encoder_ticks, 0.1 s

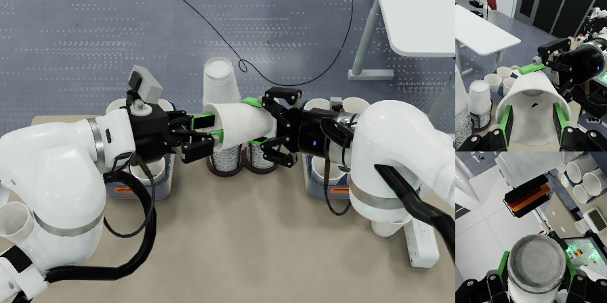R joints 26 -19 4 -129 96 147 15, 496 -33 411, 45 86 -26, -52 1 -85, 68. L joints -48 -25 12 -131 -78 154 72, 462 22 432, 40 -87 -29, -81 -49 33, 57. Camera 0 -4 1058, 55 1 -83, 0 -100 -2
2345,1828,2092,578,3145,3716,2218,68,1504,1758,2181,560,1164,3806,2872,57

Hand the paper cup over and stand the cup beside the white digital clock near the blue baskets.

2345,1828,2092,578,3145,3716,2218,68,1497,1777,2182,573,1145,3812,2888,57
